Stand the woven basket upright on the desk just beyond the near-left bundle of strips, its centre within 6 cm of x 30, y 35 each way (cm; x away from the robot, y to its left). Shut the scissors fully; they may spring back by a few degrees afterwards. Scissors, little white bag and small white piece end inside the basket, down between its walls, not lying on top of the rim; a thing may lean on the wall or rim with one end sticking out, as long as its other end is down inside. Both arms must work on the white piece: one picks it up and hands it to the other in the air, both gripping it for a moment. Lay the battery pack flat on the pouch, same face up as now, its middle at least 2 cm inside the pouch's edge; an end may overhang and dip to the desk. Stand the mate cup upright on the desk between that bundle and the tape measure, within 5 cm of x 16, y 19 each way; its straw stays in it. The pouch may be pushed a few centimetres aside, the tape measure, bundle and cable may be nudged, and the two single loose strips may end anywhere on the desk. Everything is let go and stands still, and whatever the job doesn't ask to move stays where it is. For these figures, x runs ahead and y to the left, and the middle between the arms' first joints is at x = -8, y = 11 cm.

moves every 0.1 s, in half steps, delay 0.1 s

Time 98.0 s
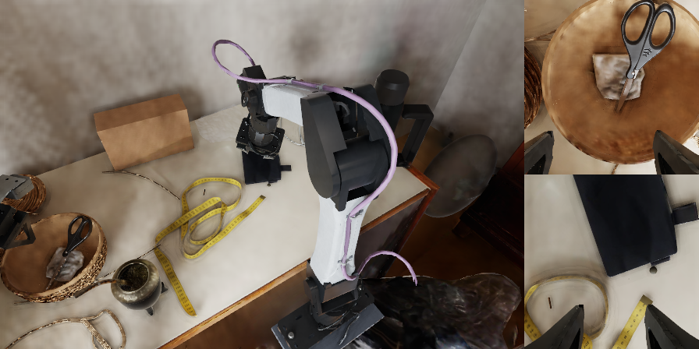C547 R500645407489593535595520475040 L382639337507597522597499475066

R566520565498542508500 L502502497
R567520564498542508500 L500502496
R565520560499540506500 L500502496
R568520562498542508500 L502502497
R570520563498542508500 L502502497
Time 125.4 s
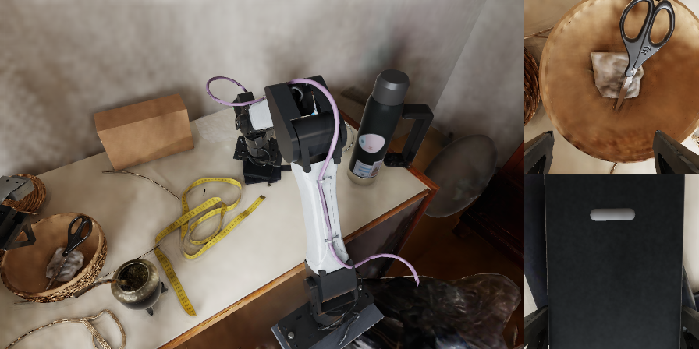C547 R502671424509591539598500478081 L382639336507598521597498476066

R497494501
R497494501
R499494502
R500494500
R500496500
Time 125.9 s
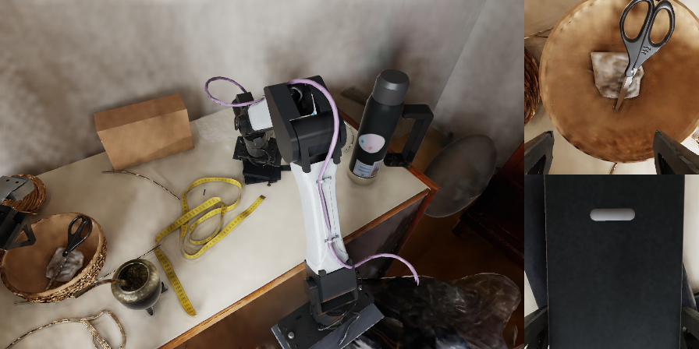C547 R501671424509591540598500478081 L382639336507598521597498476066

R500496500
R500494500
R500494500503498499514
R500494500503498499510
R501486498501498498509
R500478496
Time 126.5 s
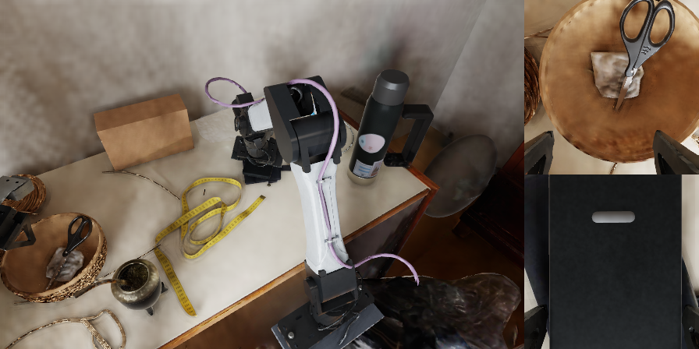C547 R501671424509591541598500478089 L382639336507598521597498476066

R501458494
R502436492
R504404481
R503374474
R508360458
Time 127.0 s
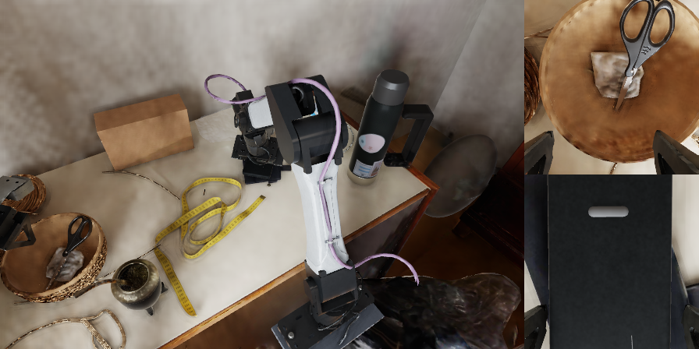C547 R502665422509591540598499479089 L382639336507598521597498476066

R510364446
R513396448
R514426451
R514458464496502495500
R512474475496502495500
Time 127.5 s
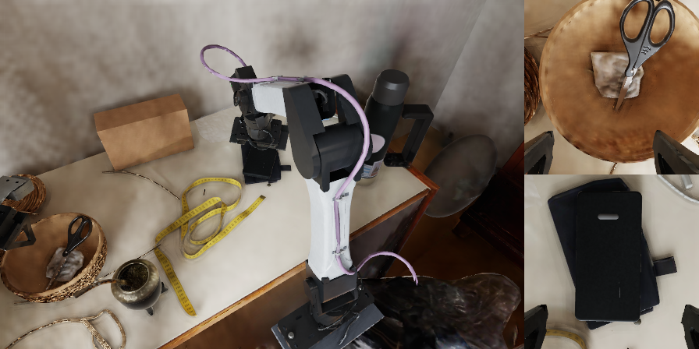C547 R502648416508590542598501480089 L382639336507598521597498476066

R510476483
R508476486
R506474490
R508474491
R505474491
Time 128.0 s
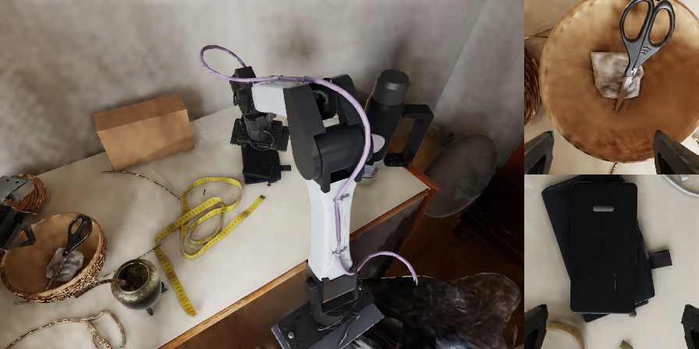C547 R502649415509591540598499480089 L382639336507598521597498476066

R505474491
R505474491
R507474492
R507474492
R505474491
R507474492
R507474492
R507474492
R505474491
R507474492
R504474493
R503474495
R503474495
R502474497
